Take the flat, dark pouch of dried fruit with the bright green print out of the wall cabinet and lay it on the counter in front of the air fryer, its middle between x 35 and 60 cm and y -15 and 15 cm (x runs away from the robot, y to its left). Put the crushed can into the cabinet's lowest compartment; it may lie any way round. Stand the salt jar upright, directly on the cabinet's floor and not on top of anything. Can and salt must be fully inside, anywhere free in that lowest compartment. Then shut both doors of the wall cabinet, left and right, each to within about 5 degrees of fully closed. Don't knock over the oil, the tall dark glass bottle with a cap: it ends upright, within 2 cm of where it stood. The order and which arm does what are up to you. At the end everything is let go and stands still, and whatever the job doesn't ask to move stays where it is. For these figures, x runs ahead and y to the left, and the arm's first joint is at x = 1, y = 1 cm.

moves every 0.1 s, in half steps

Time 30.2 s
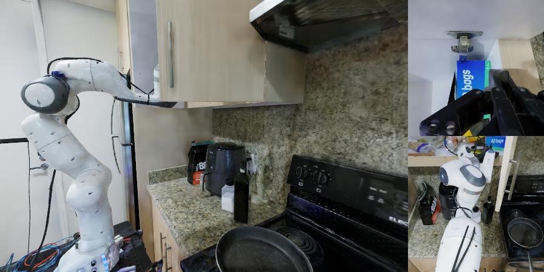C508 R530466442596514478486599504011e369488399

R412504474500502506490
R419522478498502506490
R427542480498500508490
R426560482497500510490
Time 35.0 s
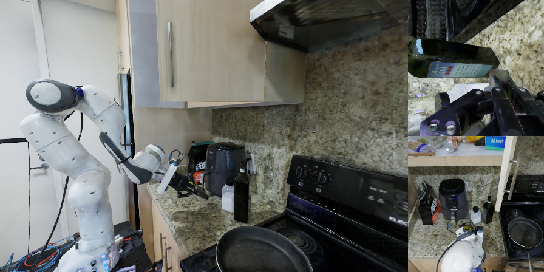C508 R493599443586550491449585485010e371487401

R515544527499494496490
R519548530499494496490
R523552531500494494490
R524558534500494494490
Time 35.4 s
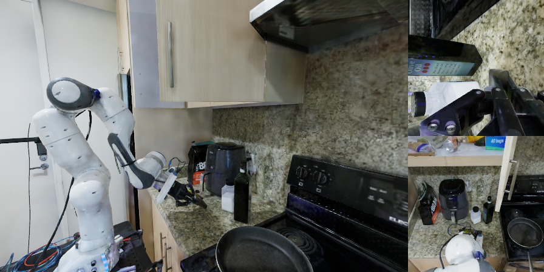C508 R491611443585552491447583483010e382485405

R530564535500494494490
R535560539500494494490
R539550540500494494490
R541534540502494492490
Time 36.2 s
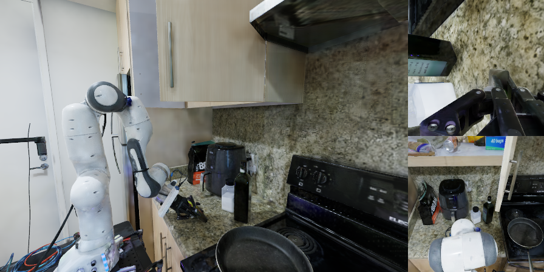C508 R492628443583554490445581482010e403486414

R537502537503494488490
R536500535503494488490
R536498535503494488490
R536498535503494488490
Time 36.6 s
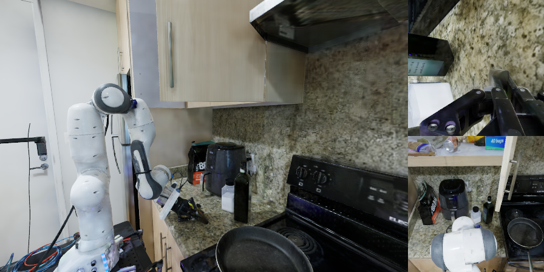C508 R493630443584554491446582482010e407487416

R532496534503496490490
R528496533502496492490
R526496532502496492490
R524496532504496493490
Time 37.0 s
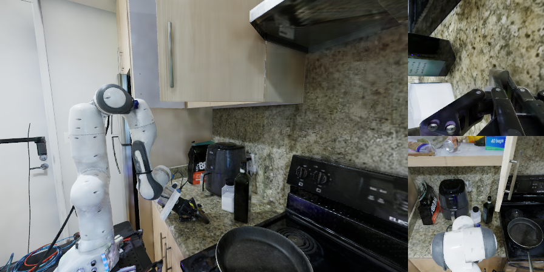C508 R494630443584553491446582482010e409487417

R523496531504496493490
R523494531502496492490
R519496528502496494490
R515496523501496496490
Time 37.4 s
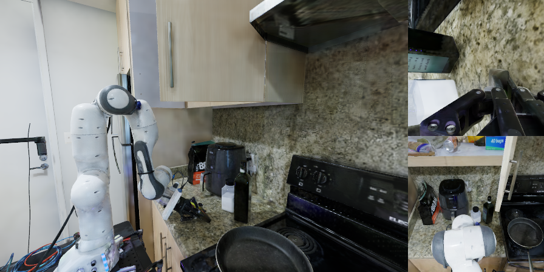C508 R496630446586551492448584482010e410488418

R509496513
R503496503
R501494498
R499494496
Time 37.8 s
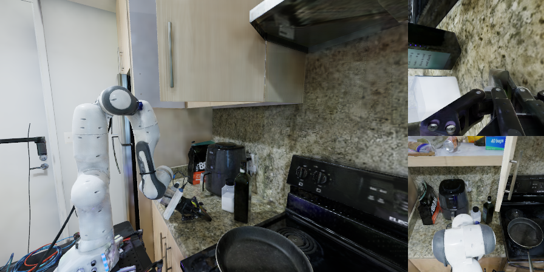C508 R497630448586551493449584481010e411488419

R499494496
R499494496
R499494496
R499494496
R499494496
R499494496
R499494496
R499494496
R499496496
R499496496
R501496498
hold
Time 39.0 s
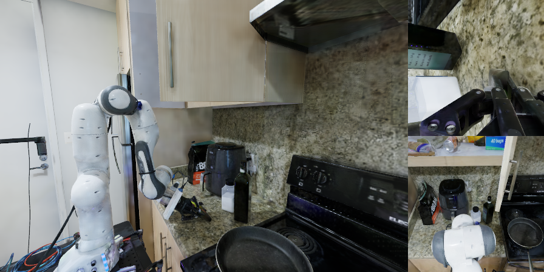C508 R497630448586551493449584481010e411488418

hold
hold
hold
hold
hold
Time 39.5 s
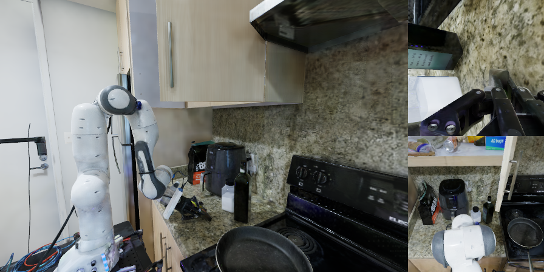C508 R497629448586550493449584482010e410488418

R479476500500500500540
R458452501500500500540
R455418514513504499540
R457390530525506499540
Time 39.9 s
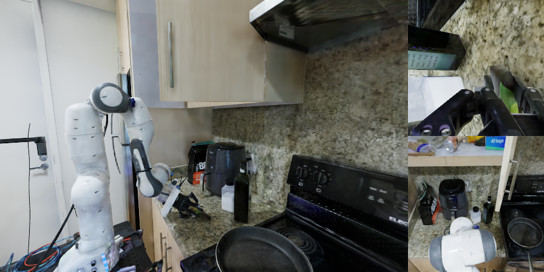C508 R494624448586551494449585486034e403486415

R488388542536508497540
R514400547544508498540
R535422547551512497540
R547444548554514500530
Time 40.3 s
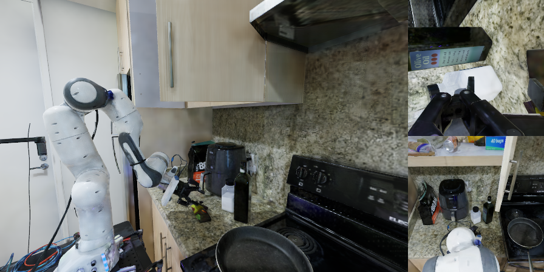C508 R497608453588548500452587507072e389485407

R552460552554514500520
R554470554554514500511
R550480553554514500500
R545488554552516500500
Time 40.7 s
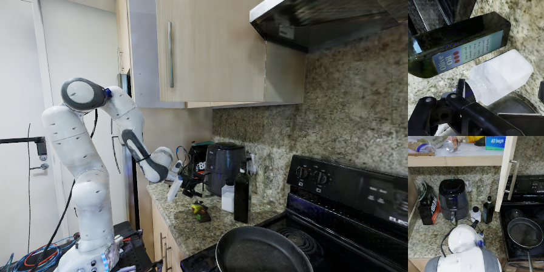C508 R504600458590544505457584534088e389485406

R542496551552516500500
R541500548550518499500
R540502544549520497500
R538504542549522495500
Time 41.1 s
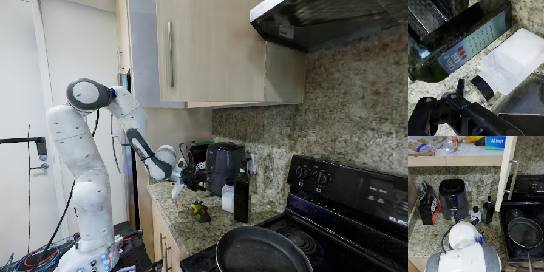C508 R509597463591541507463572558088e392485407

R538506542549524495500
R536508541549524495500
R537508539549526495500
R536508537549526495500
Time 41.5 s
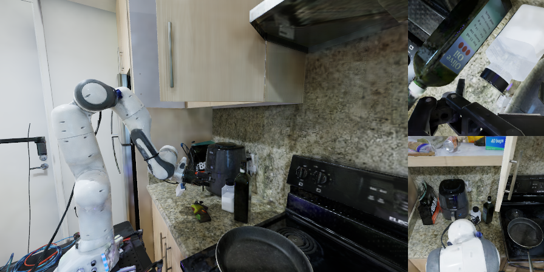C508 R513594466594535507474556579088e396485410

R534508536547528496500
R533510538547528496500
R533510538547526496500
R533510540549526495500
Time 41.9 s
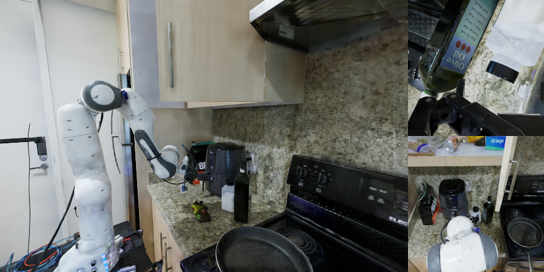C508 R517592469595530503486535593088e400485413

R531512538545526496500
R527514537540524497500
R522516535534520497500
R515520529521514498500
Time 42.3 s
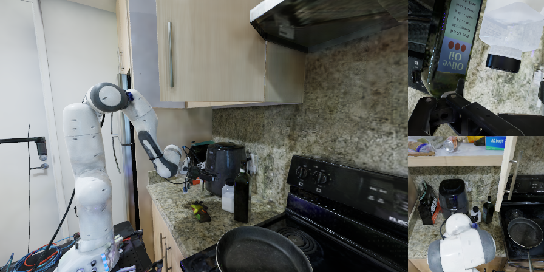C508 R521590472596527499497516599088e403486415

R514520525519512499500
R514520525521514500500
R516516525523516498500
R515516527523514498500
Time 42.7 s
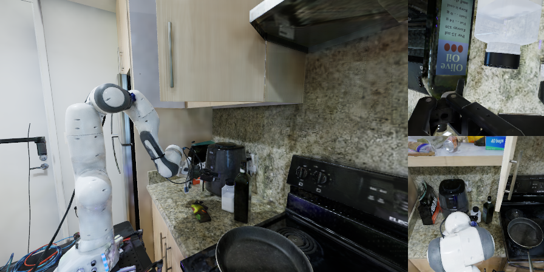C508 R523589473597526497502505600088e405487417

R510520525515510500500
R507524521508508502500
R503524518503506503500
R502524517
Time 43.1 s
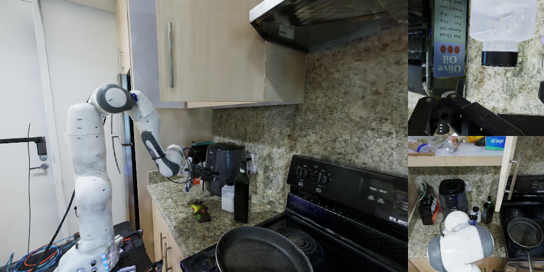C508 R524589474597526496505500600088e406487418

R500524516
R500524516
R500520515
R501514511
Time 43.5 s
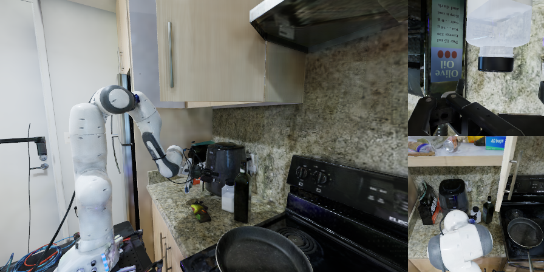C508 R523591476596527495506499600088e407487420

R503508505
hold
R501496496
R499496496
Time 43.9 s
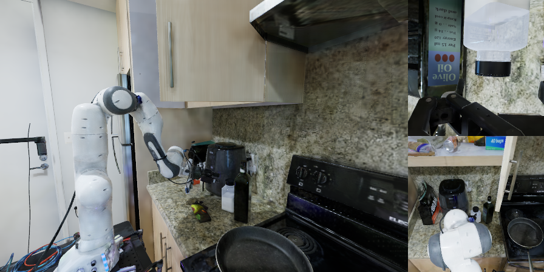C508 R524592477596527494506500600088e409488421

R499496496
R499496496
R499496496
R499496496
R499496496
R499496496
R499496496
R499496496
R499498496
R497500495
R497502497
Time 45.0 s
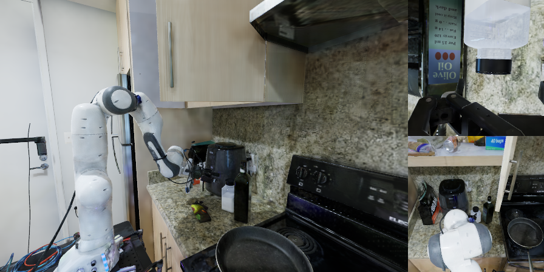C508 R524591476596526494506499600088e408488421

R497502497
hold
hold
hold
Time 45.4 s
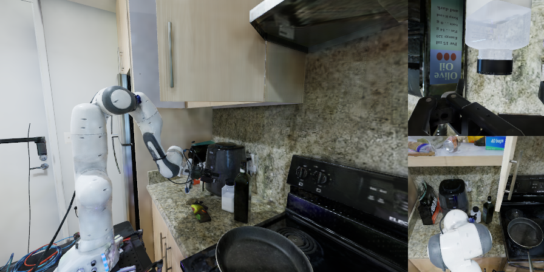C508 R524592476596527494506499600088e408488420

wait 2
R516506500500500500492
R532512498500500500492
R550518499500500500494
R561524504
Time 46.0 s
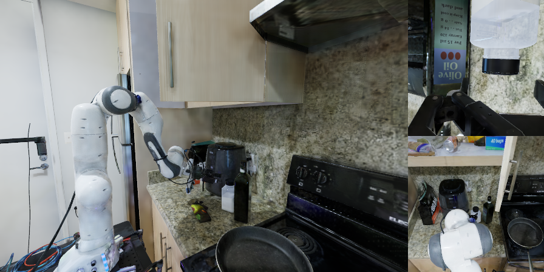C508 R526591474596526492508500600080e409488420

R565530512
R552530516
R546532521
R542528522
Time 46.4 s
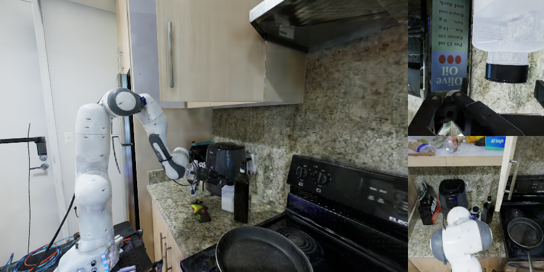C508 R532593473596525492509500600080e413489422

R540526519
R538526519
R537526516
R535526518
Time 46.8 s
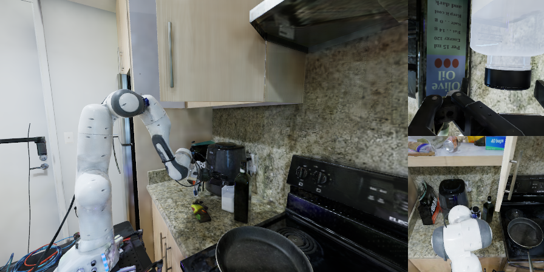C508 R536594473596525492509500600080e416491424

R533524517
R531522517
R524520517
R520520518
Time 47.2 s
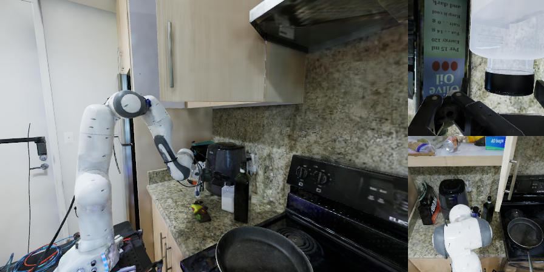C508 R538595473596525492509500600080e418491424

R516518517501494502500
R514518518501494502500
R514518516
R514518516
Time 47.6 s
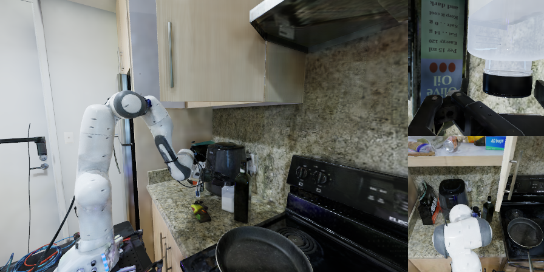C508 R538596474596526493507500600080e418492425

R513516512
R510512509
R507506506
R501502504
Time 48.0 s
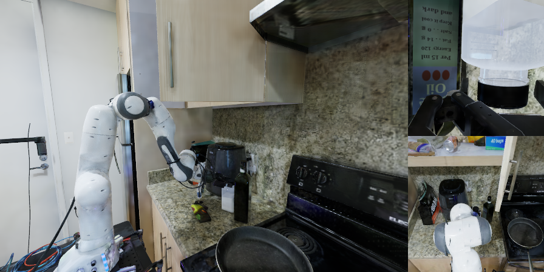C508 R540598475596527494506500600080e420493426

R499498502
R498496499
R496496499
R496496499
R496496499
R496496499
R496496499
R496496499
R496496499
R496496499
R496496499
R496496499
R496498499
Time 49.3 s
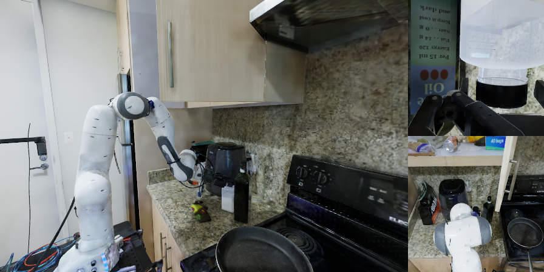C508 R540597475596526494506499600080e420493426

R497500497
R497500497
hold
hold
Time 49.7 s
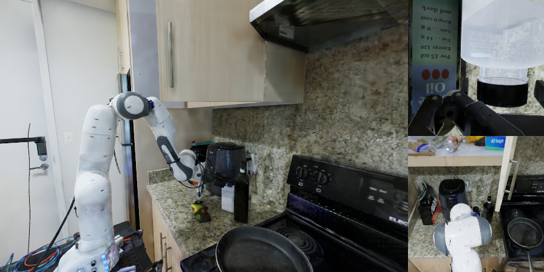C508 R540597475596527494506499600080e420493426

hold
hold
hold
R500500500500500500460
R500500500500500500460
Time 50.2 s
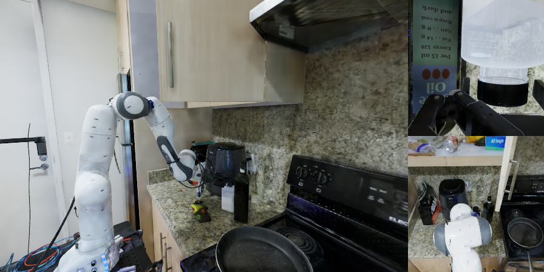C508 R540597475596527494506499600072e420492426

R500500500500500500460
R500500500500500500460
R500502500500500500460
R500502500500500500460
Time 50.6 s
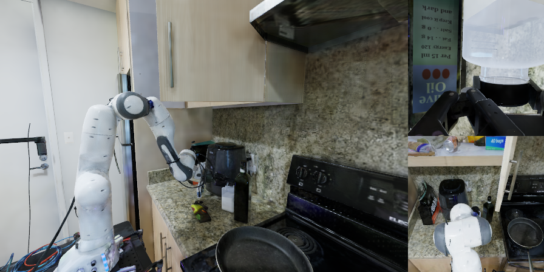C508 R540597475596527494506499600056e420492426

R500502500500500500460
R500502500500500500460
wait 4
R491468504
R480436505
R452396510
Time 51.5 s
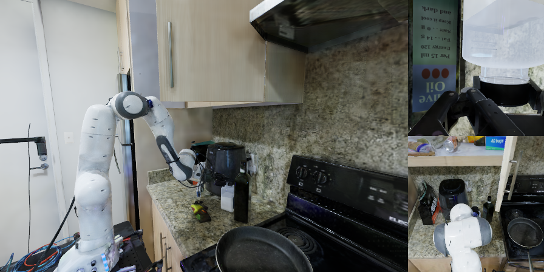C508 R538596475596528495506499600056e418491424

R428358511
R437370510
R412374509
R393386504497500497490
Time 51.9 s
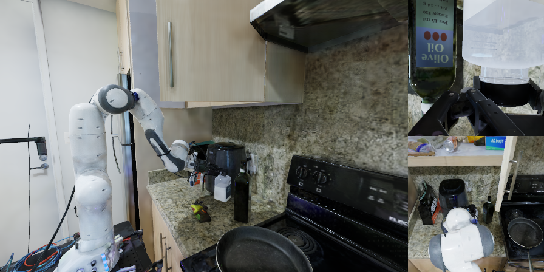C508 R528582478596529496505498600056e405487417

R376384505
R367372507498500499490
R404390501
R427370494499498496490
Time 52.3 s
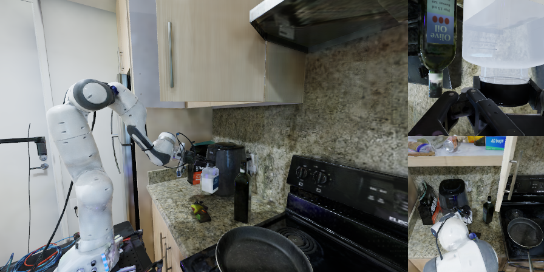C508 R512571481595530497504498600056e390485407

R445352489
R465328490
R477356494497498495490
R485348496497496495490
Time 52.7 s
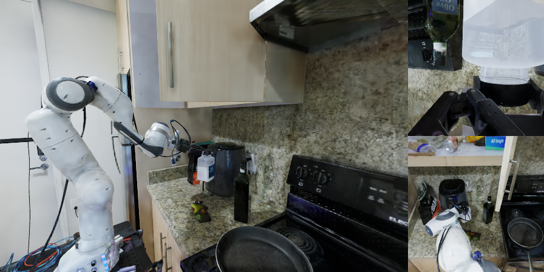C508 R506553480596529497503498600056e379486397

R492340498
R498322499
R501354502
R501348504499496496490
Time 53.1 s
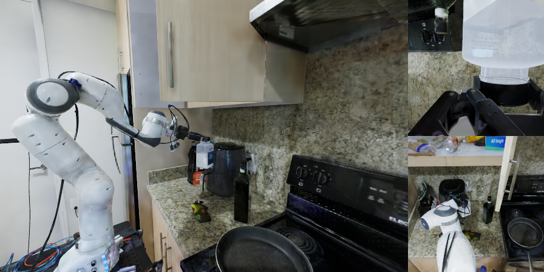C508 R505534480596528498503499600056e372488391

R501346504
R501328504500496500490
R503358505
R503350505499496498490
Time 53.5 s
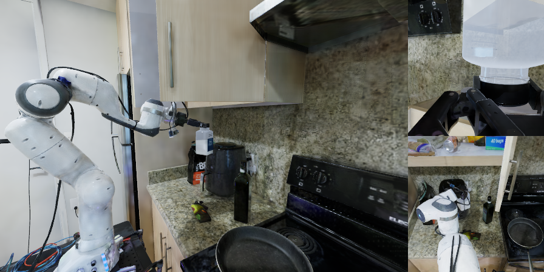C508 R504515480596528500501498600056e370490387

R503346503
R503328505498496499490
R503312503
R504356501
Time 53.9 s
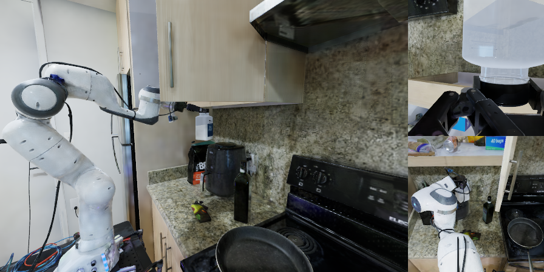C508 R504494480596527503498498600056e369490385

R502356501498500499490
R503354503
R503334505497498503490
R507318506
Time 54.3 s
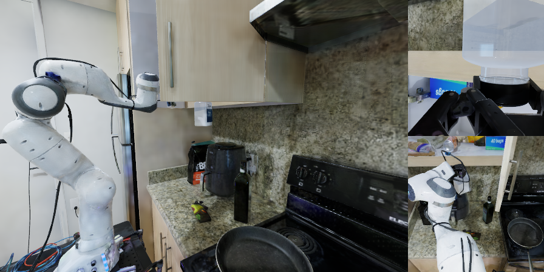C508 R502475479597526504497498600056e370490385

R508314510495498503490
R511316513495498503490
R514320518
R515320521497496503490
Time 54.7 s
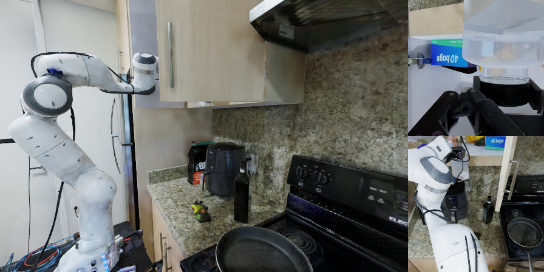C508 R501450478597525505496498600056e375488388

R516320523497496503490
R534324526497496503490
R550328528497496503490
R578368532496496505490
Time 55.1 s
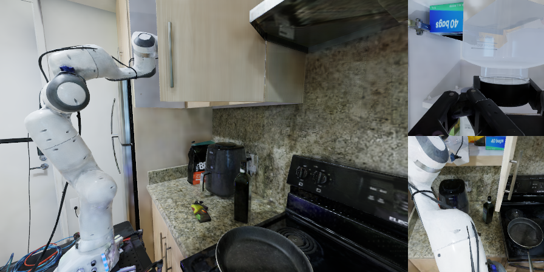C508 R503426477597524506494498600056e383486397

R600408536496496505490
R614438538497496503490
R592460534
R591472531
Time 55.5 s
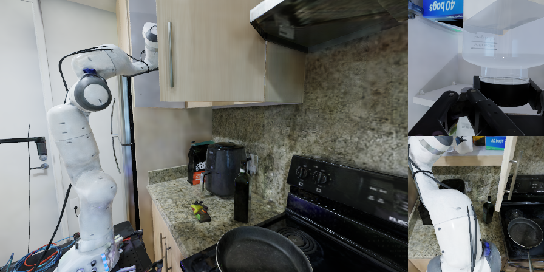C508 R516419479596526506494499600056e395485408

R590480529
R598486527
R587486524
R591488523
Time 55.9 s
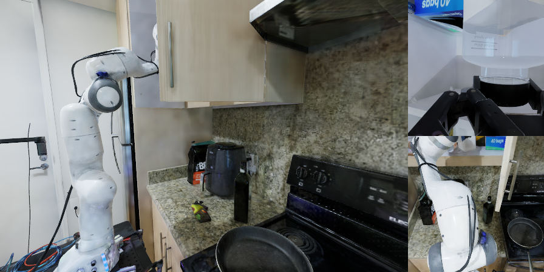C508 R528421480596528505495499600056e403486414

R595490524
R601492526499496496490
R587488524499496496490
R580502524499496496490
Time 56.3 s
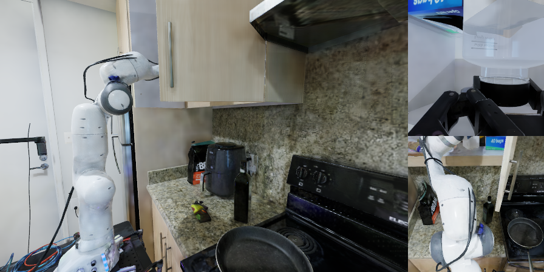C508 R540423481596529505495499600056e411488420

R572512526500494494490
R562520523500494494490
R551516518499494496490
R533520515499494496490
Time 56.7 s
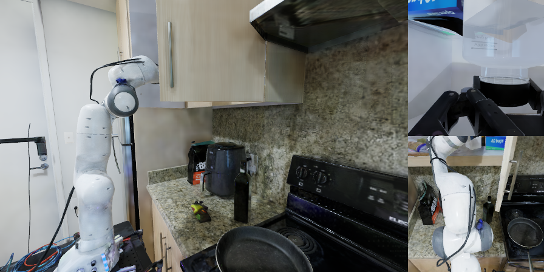C508 R548427482596527505495500600056e415490422

R521522514501494498490
R511522511501494498490
R504520507
R501516504
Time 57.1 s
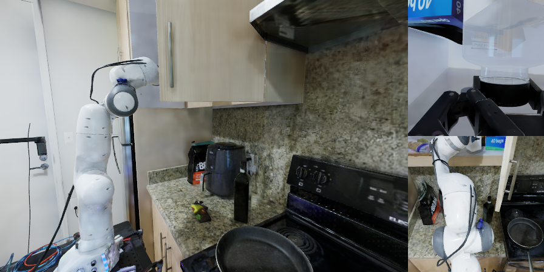C508 R551431484596528506493501600056e415490422

R498514501
R498512501
R498512499
R500508500
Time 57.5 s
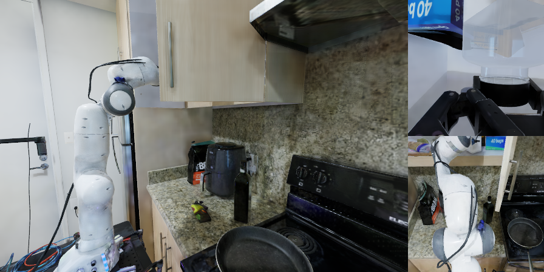C508 R551433484596527507493500600056e413489420

R500506500
R501506502
R501506502
R503506503
